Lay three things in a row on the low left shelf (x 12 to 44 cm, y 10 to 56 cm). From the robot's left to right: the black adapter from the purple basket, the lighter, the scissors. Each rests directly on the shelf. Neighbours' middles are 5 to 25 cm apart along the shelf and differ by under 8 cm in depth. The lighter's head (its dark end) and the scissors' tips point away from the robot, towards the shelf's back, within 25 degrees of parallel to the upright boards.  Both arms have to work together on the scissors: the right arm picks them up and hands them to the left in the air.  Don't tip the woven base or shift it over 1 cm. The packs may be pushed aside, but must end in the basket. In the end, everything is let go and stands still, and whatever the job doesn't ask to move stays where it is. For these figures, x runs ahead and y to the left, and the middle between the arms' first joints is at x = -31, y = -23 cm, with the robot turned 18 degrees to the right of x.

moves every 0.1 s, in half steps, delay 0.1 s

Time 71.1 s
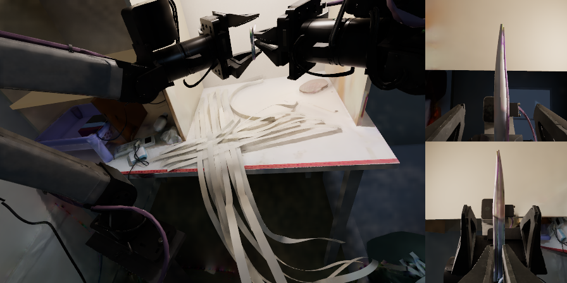C540 R512533355434502575502600498007 L515533363593502538501400502059

R500504500
R500504500
R500504500
R500504500
R500504500
R500504500
R500504500
R500504500
R500504500
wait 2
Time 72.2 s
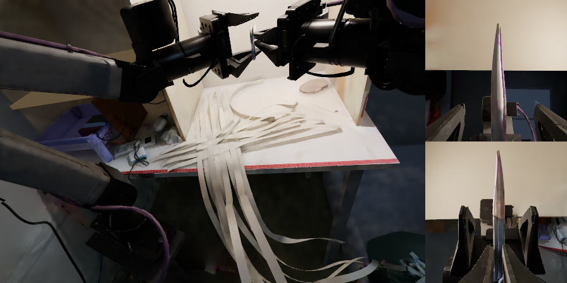C540 R512533355434503575502600498007 L515533363593502538501400502059

hold
hold
L500500500500500500460
L500500500500500500460
L500500500500500500460
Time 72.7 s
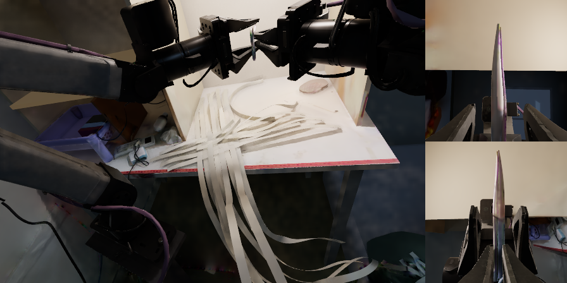C540 R512533355434503575502600498007 L515534363593502538501400502019

L500500500500500500481
L499500502501500498492
L499500502501500498493
L500500500501500498493
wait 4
R500500500500498500527
R500500500500500500527
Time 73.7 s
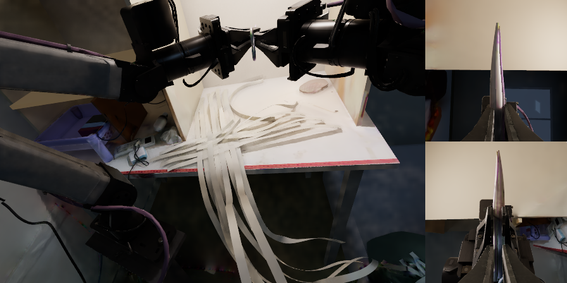C540 R512533355434503575502600498013 L515533363593501537501400501008

R499502502499500502520
R501500503 L500508500
L500512500
L500514500
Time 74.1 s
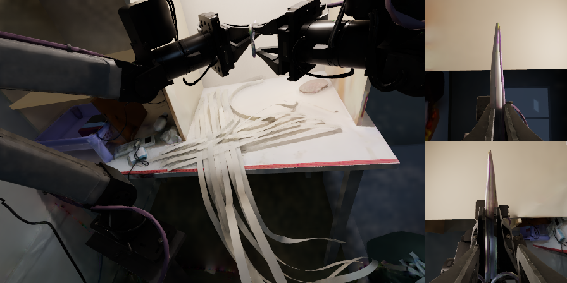C540 R512534355434503575502600498033 L515532363593499537499400500008

R526496488 L472512496498500515493
R551496476 L443508490500500526493
R562494466 L429504485502500530493
R578468460505500503500 L424500478505502534493
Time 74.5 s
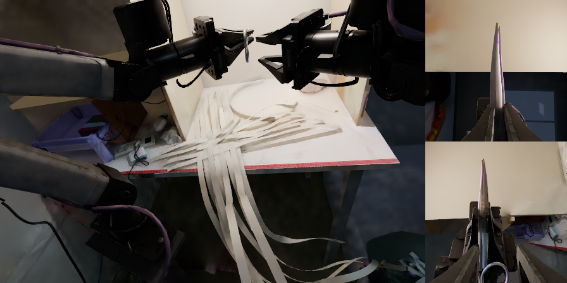C540 R516540352434508575504600493033 L508533363591506541507400499008

R581446454511498505500 L429508474503506540493
R579446451513498506500 L431514475501506543493
R579456451511496505500 L426514472501506543493
R577466450508496503500 L424516466500508545493
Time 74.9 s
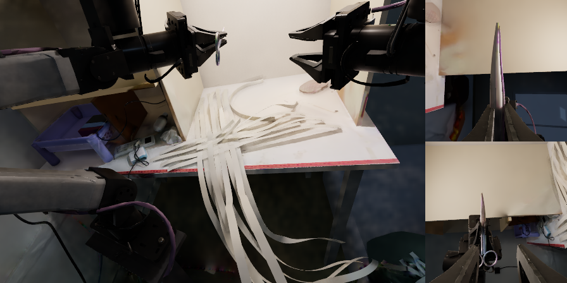C540 R529537347435505576503600495033 L496532362588519543523403496008

R574470450508496503500 L424518463501508543493
R548468462508496503500 L420518461500510545493
R522470473508496503500 L416518456502510546493
R505474484506494502500 L425516457500510540493
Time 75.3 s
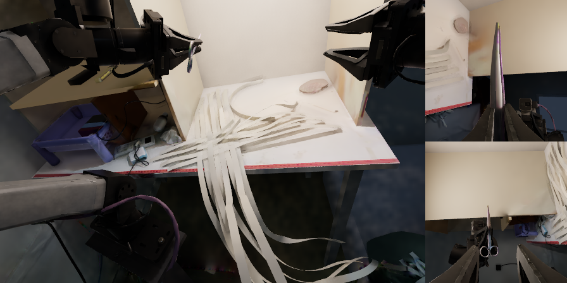C540 R539535342435504576502600496033 L483533362581536546543410495008

R503478488504496500500 L426514453500512540493
R503478488 L423516453499514542493
R504478490 L430510458500514538493
R505482492 L430512460499514535493
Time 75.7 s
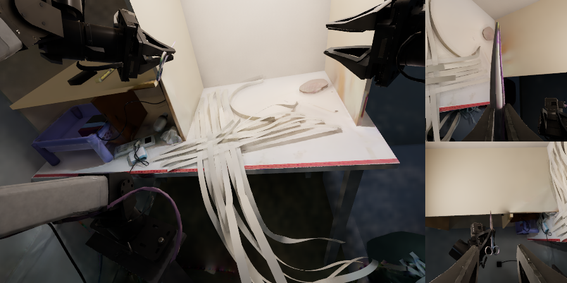C540 R538534341433503574502600497033 L469533360571550550561421492008

R505492496 L429518462497516534493
R504500500 L423514465497514534493
R502506501 L453506463499518523493
R502506501 L458504466499518523493
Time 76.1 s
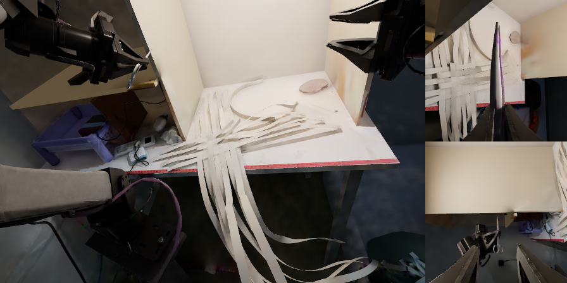C540 R539532340433502574501600498033 L454536361559562551575434494008

L453504473501518524493
L435498483503512528493
L433500498503512533493
L436506511502512537493
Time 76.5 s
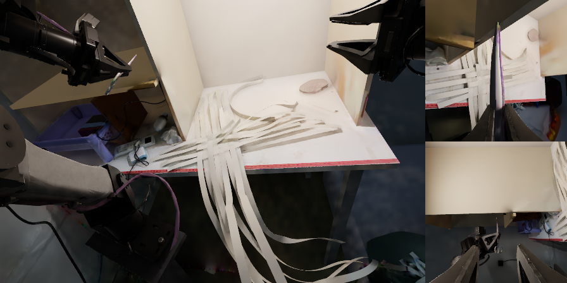C540 R539533340433503574501600498033 L443537362551569551583446491008

L448506514502510534493
L456504531501508532493
L462500549504504531493
L461500568504502531493
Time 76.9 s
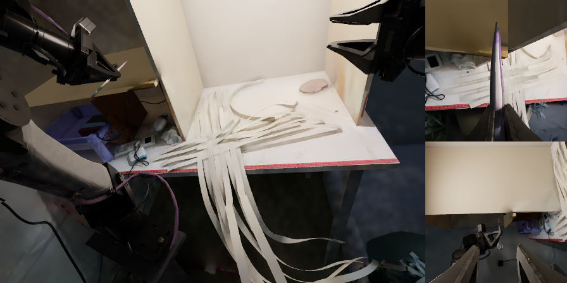C540 R539533340433503574501600498033 L435540368540577549591460488008

L474498552504502524493
L480494558502498523493
L484492566505498522493
L488494582504496524493
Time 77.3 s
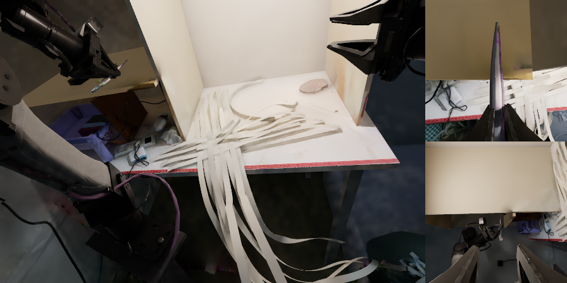C540 R539533340433503574502600498033 L431541378531581549595473485008

L486496562503494518493
L485496564503494518493
L485492569503494521493
L488494582506494525493
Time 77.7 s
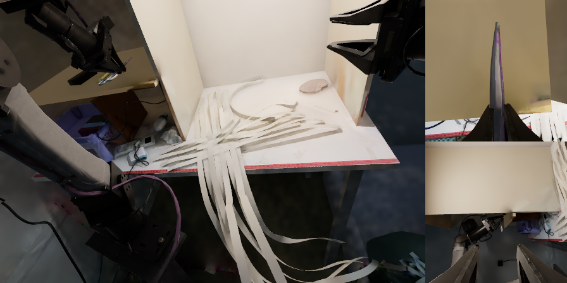C540 R539533340433503574502600498033 L430543389522584550597483485008

L490494565504494519493
L486500562502494515493
L486500567500494514493
L489502576501496513493
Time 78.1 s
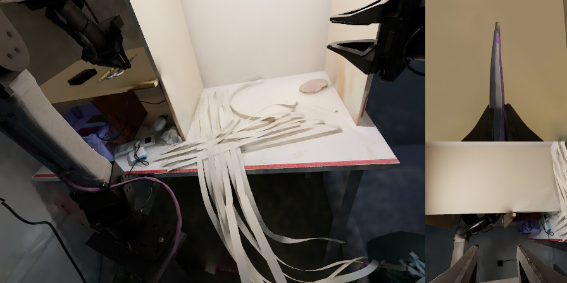C540 R539533340433503574502600498033 L428545401513585551599493485008

L494514579500496512493
L494520577498496511493
L496516569499496509493
L497514546497496505493
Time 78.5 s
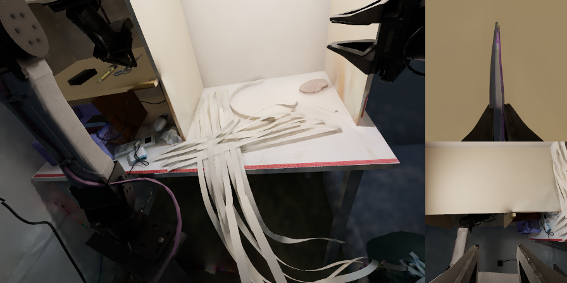C540 R539533340433503574502600498033 L427550414508586550599499485008

L498514522494496501493
L498506506
L500504500
L502504497494498498527
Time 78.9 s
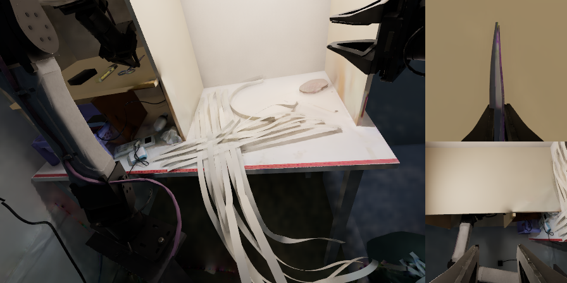C540 R539533340433503574502600498033 L427552417506586550599501486008

L503504495494498498527
L503504495494498498521
L504506493494498498500
L503504492494498498500
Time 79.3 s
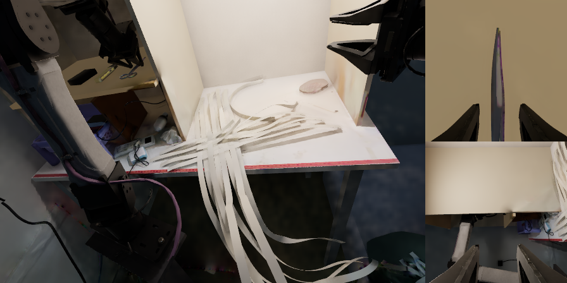C540 R539533340433503574502600498033 L427552418506586550599501486034

L503504492494500498500
L503484488500500500500
L502464485507500500500
L484446473510500499500
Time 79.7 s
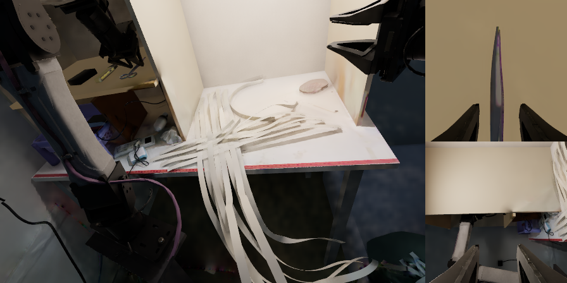C540 R539533340433503574502600498033 L427552417506587549599500487034

L463428462510500499500
L460422463512502500500
L449414461514502500500
L452416456513506499500
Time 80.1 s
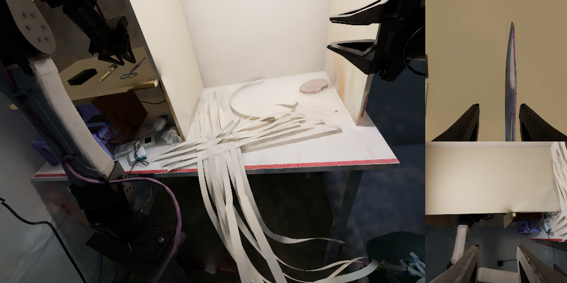C540 R539533340433503574502600498033 L421545413505586551599500490034

L461428456510508499500
L460428455510508499500
L465430454510510499500
L467432455511508498500
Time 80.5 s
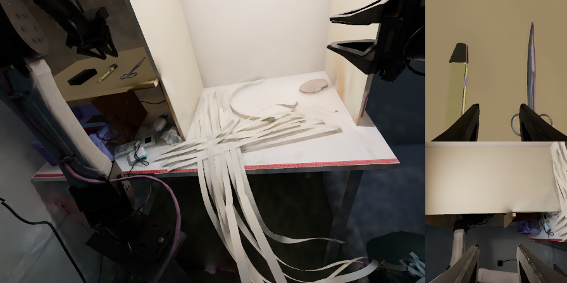C540 R539533340433503574502600498033 L412537409506585552600500490034

L481444467510508499500
L489452469510510499500
L492454471510510499500
L487454473510508499500
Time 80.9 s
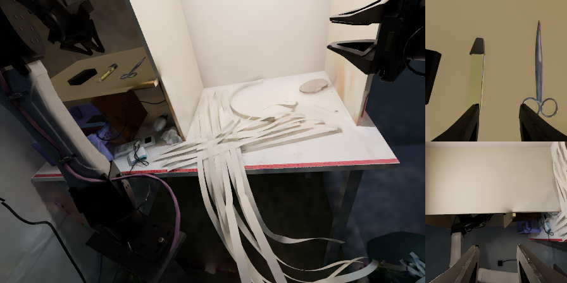C540 R539533340433503574502600498033 L408532405507585553599499489034

L487456475509506501500
L494462480509506501500
L495468482507506500500
L494472484507506500500
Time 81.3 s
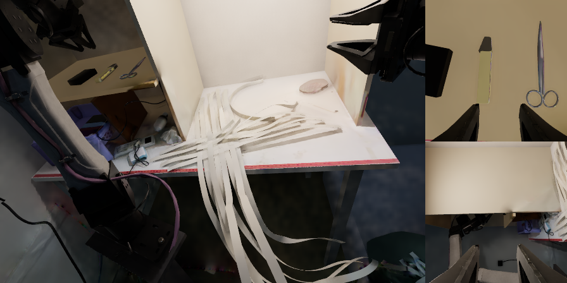C540 R539533340433503574502600498033 L406529403507584554599499489034

L491470485507506500500
L492474486507506500500
L495480490506506499500
L500488493506506499500
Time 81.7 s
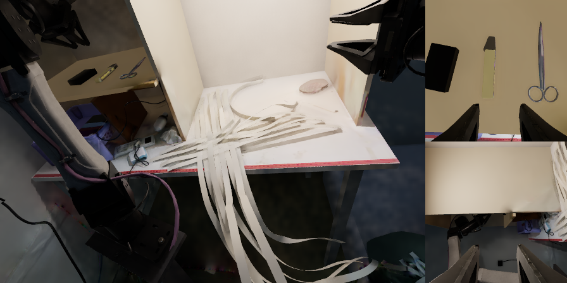C540 R539533340433503574502600498033 L404526401506583555599500489034

L502490497506506499500
L502492497506504499500
L501492498504504498500
L501492498504504498500
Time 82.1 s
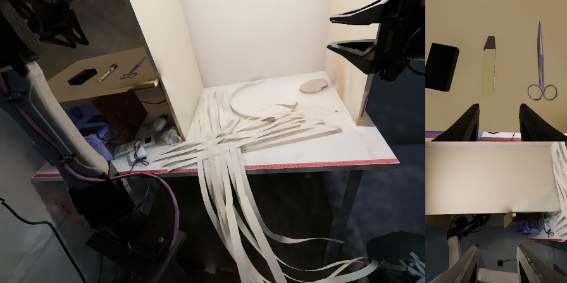C540 R539533340433503574502600498033 L404525401507583556599499488034

L501492498
L501492498
L501494498
L501494498
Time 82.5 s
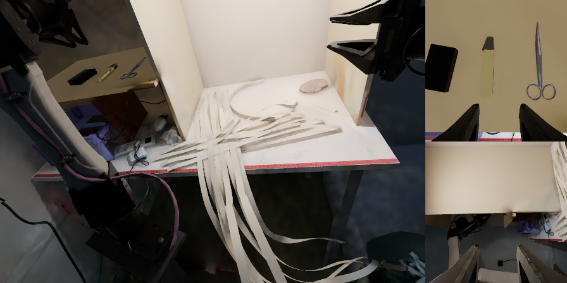C540 R539533340433503574502600498033 L404525401509582556599498487034

L501494498
L500496500
L500496500
hold
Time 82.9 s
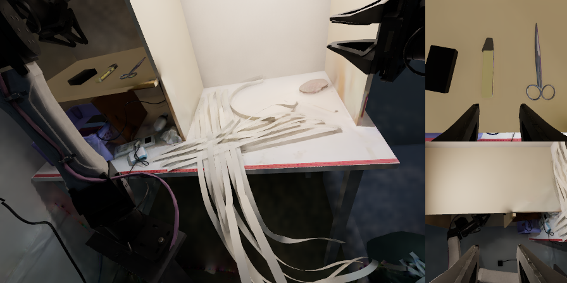C540 R539533340433503574502600498033 L404525401509582556599498486034

hold
hold
hold
hold
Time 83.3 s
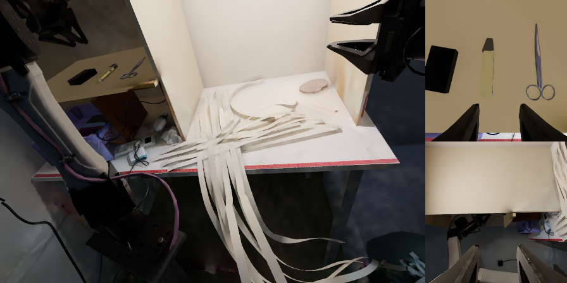C540 R539533340433503574502600498033 L404525401509582557599499486034

hold
hold
hold
hold
